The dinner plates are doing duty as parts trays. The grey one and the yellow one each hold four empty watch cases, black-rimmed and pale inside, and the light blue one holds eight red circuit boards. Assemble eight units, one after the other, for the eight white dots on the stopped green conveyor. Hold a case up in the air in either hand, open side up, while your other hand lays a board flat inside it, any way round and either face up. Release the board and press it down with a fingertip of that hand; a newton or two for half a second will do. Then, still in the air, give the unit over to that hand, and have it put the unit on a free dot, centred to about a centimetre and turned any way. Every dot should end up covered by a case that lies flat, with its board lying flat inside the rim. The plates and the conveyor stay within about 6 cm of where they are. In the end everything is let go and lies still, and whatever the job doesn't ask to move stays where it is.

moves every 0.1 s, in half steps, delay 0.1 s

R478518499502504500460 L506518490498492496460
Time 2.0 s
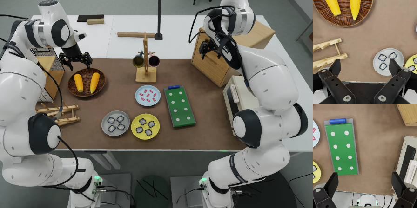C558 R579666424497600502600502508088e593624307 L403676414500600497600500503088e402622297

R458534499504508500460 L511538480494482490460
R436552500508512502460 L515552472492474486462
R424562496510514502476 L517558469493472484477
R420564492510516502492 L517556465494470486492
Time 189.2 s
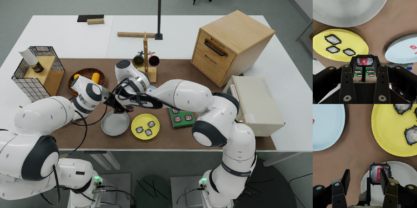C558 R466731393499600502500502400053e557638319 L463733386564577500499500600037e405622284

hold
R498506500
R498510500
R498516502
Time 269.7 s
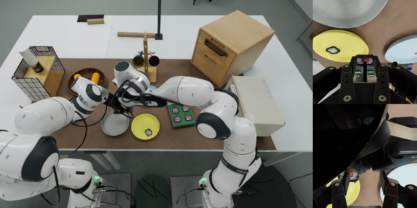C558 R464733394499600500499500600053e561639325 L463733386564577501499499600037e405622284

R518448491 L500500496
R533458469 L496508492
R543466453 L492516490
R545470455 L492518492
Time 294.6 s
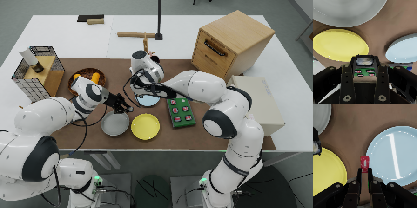C558 R481729405497600499524502597013e568635324 L463733386565576501499500600037e406622283

R485464407502464494490
R481472415502466494490
R480478427502472494490
R486482446504478494490
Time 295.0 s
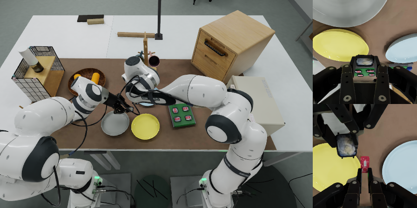C558 R475727392498600498507502600013e568633319 L463733386565576501499500600037e406622283

R489488464504486494490
R491492478504492496490
R496490488504496496490
R500488496
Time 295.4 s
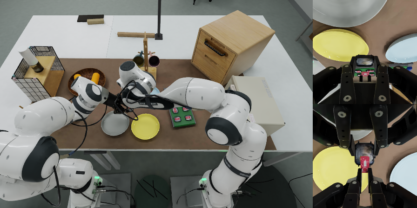C558 R471728386499600498500502600013e567633318 L463733386565576501499500600037e406622283

R504486500
R506484502
R506482502
R506482502
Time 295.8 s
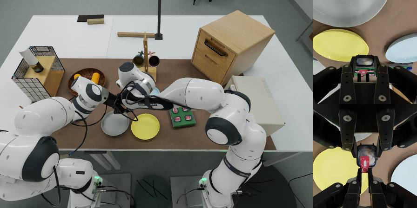C558 R470728386499600498500502600013e567633318 L463733386565576501499500600037e406622283

R506482502
R500490500
R494498500
R492508498
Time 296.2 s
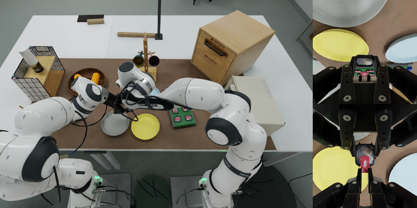C558 R470727386500600500499500600013e567633318 L463733386565576501499500600037e406622283

R488514498
R490518500
R490524502
R490526504
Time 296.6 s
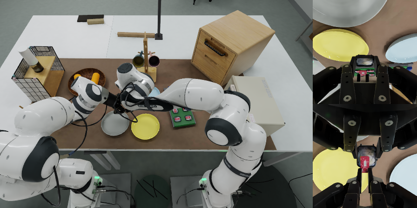C558 R470728385500600500499500600013e566633318 L463733386565576501499500600037e406622283

R492522504
R492516504
R494510504
R494508504
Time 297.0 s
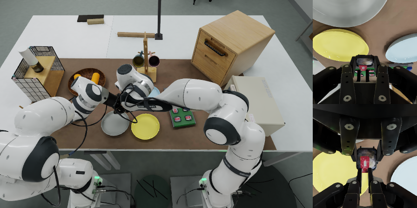C558 R469730385500600500499500600013e566634318 L463733386565576501499500600037e406622283

R494506504
R494506504
R496506504
R496504502
R496502502
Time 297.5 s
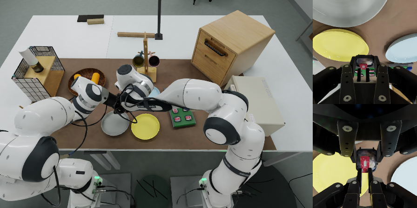C558 R469731386500600500500500600013e565634319 L463733386565576501499500600037e406622283

hold
hold
hold
hold
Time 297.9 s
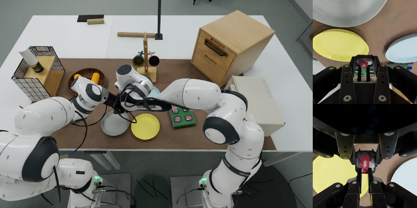C558 R468731386500600500500500600013e565634319 L463733386565576501499500600037e406622283

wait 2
R504504500
R506506502
R506506502
R506504502
R506502502
R506502502
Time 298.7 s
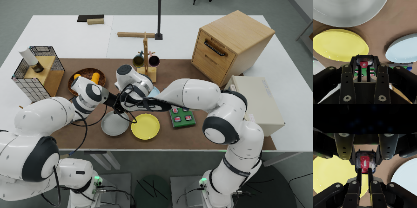C558 R468731386500600500500500600013e565634319 L463733386565576501499500600037e406622283

R506502502
R506502502
R504502500
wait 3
R502500498500498500540
